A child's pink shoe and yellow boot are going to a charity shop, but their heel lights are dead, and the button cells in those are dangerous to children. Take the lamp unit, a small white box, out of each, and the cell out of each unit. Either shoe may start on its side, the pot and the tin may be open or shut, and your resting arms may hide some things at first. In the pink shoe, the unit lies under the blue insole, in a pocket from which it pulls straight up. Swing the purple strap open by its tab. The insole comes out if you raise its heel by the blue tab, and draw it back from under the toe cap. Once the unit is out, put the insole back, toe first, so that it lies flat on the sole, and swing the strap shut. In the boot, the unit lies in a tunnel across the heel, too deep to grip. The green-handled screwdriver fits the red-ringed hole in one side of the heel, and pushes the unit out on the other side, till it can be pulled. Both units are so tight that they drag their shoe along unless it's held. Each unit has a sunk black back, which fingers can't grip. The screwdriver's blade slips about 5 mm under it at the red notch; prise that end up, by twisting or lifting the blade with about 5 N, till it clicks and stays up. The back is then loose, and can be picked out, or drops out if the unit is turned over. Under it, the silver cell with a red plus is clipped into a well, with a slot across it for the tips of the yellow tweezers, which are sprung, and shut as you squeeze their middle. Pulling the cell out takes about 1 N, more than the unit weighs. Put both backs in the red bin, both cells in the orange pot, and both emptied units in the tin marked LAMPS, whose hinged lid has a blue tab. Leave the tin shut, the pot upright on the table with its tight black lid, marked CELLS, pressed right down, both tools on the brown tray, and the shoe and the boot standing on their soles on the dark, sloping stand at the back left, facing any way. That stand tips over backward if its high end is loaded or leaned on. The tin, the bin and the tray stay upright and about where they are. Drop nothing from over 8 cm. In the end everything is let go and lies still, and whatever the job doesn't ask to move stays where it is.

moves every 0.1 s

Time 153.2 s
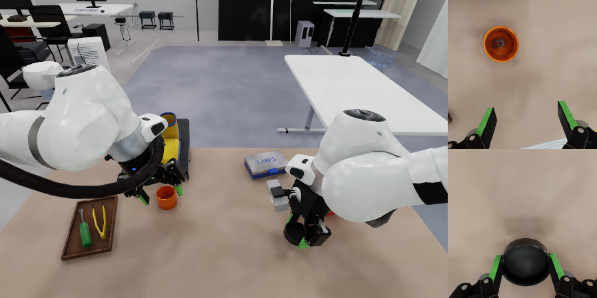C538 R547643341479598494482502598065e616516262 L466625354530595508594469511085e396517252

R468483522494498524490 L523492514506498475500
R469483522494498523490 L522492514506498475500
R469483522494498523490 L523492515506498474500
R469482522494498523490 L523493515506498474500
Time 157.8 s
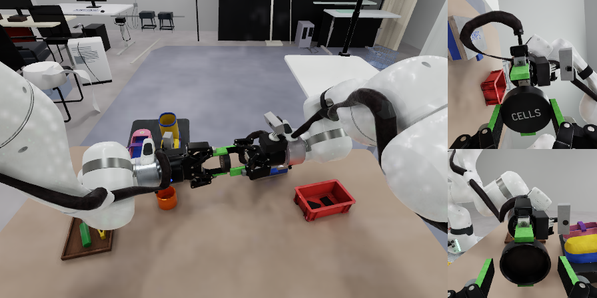C538 R500613376403500474474500597087e572540300 L505612377597500526500400500065e422524279

R531499508 L491500498
R540498510 L484500496
R535500509 L478504494499501508490
R523501505 L477507494499501515490
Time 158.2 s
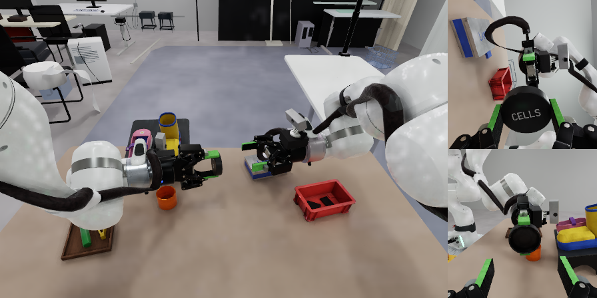C538 R515612380403500475475500597087e576540304 L499614376596504526505400500065e418523279

R506502500 L478509497498501522490
L478513496497501525490
L478516497496501527490
L478514497496502527490
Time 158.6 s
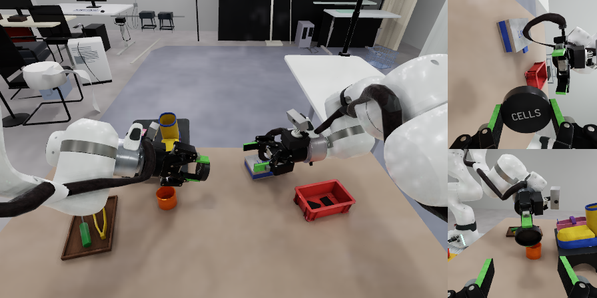C538 R516613380403500475475500597087e576541304 L488620375587544524544410504065e405519271

L477515497496503527490
L477515498496503526490
L476515498496503526490
L475515497495503527490
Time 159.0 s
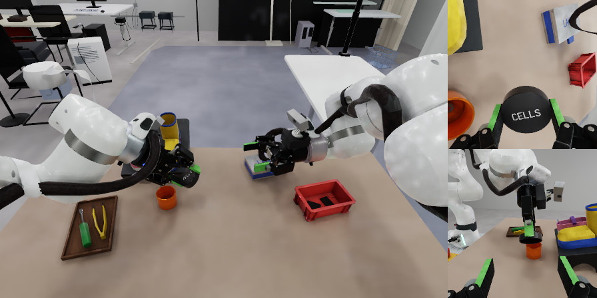C538 R516613380403500474474500597087e576541304 L479627374567572518572431505065e403518269

L474513498495503527490
L474513498495503527490
L474514498494503527490
L475514499494504527490
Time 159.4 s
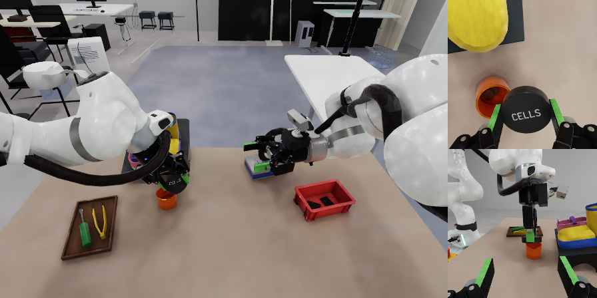C538 R516613380403500474474500597087e576541304 L467634373531595508595469503065e407519270

L476513500494504525490
L477512500494503523490
L484508500496502517490
L491503501498501511490
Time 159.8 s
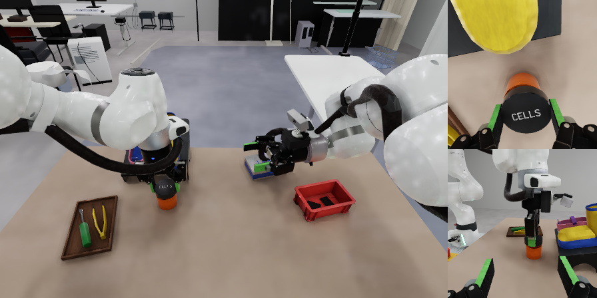C538 R516613380403500474474500597087e576541304 L460639373503600501600497500065e413520274

L496501500499501504490
L497500500
hold
hold
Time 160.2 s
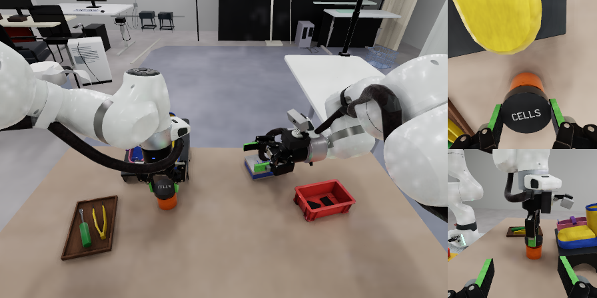C538 R516613380403500474474500597087e576541304 L459639373500600500600500500065e414521275

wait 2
L500503500
L501507500499500500490
L501511501
L501512502
L500511501
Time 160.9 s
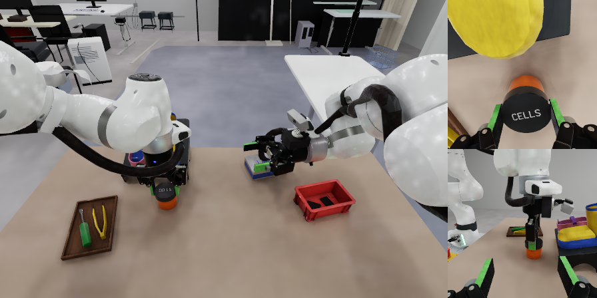C538 R516613380403500474474500597087e576541304 L459642373499600499600501500065e416521276

L501511500
L501508500
L500508501
L500508501
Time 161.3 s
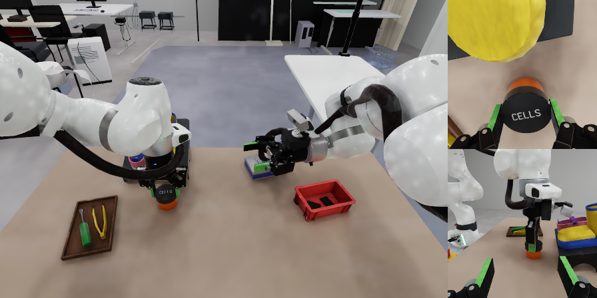C538 R516613380403500474474500597087e576541304 L459644373500600499600500500065e417522277

L500507501
L500507501
L500507500
L500507500
L500507500
L500507500
L500507500
L500507500
L500507500
L500507500
L500507500
L500507500
L500506500500500500523
L500504500500500500523
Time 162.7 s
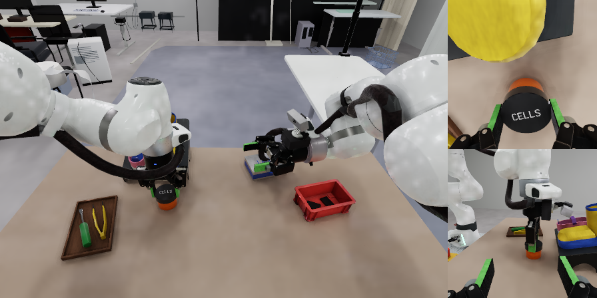C538 R516613380403500474474500597087e576541304 L459645373500600499600500500069e417522277

L500502500500500500523
L501498501500500500516
L500497501500500500506
hold
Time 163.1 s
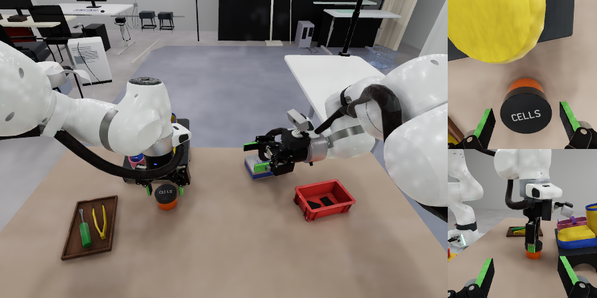C538 R516613380403500474474500597087e576541304 L459644373500600499600500500088e417522277

L500493500
L500486500
L494473496
L489467492
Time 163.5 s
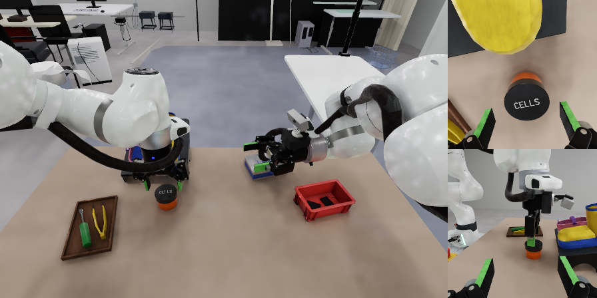C538 R516613380403500474474500597087e576541304 L459639373500600499600500499088e414521275

L479468483
L471475477
L476486480
L485490488
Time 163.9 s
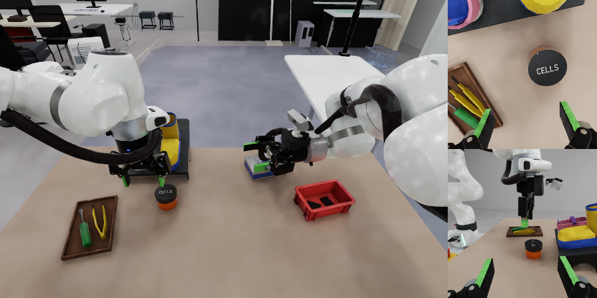C538 R516613380403500474474500597087e576541304 L448627365501600499600499500088e400517265

L496497496
hold
hold
hold
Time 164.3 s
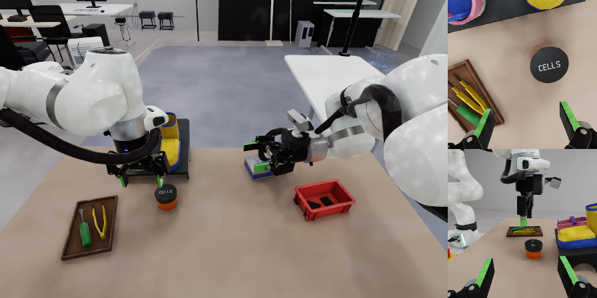C538 R516613380403500474474500597087e576541304 L448627364500600498600500500088e399517264

hold
hold
hold
hold
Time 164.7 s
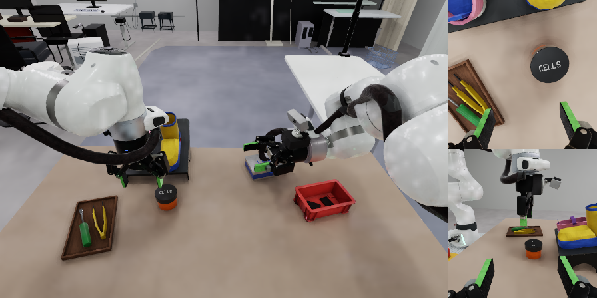C538 R516613380403500474474500597087e576541304 L448627364500600499600500500088e399517264

hold
hold
hold
hold
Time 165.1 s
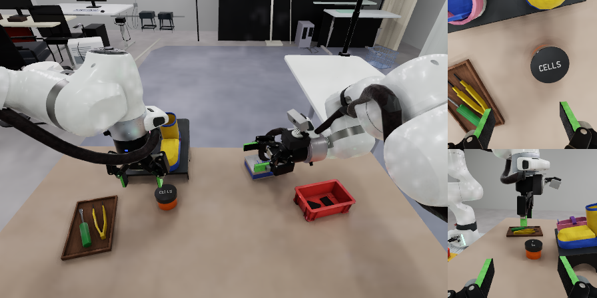C538 R516613380403500474474500597087e576541304 L448627364500600499600500500088e399517264

hold
hold
hold
hold
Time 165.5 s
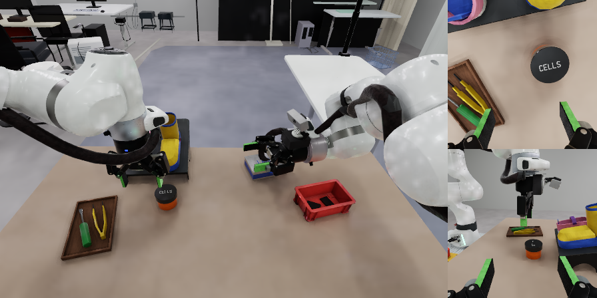C538 R516613380403500474474500597087e576541304 L448627364500600499600500500088e399517264

done
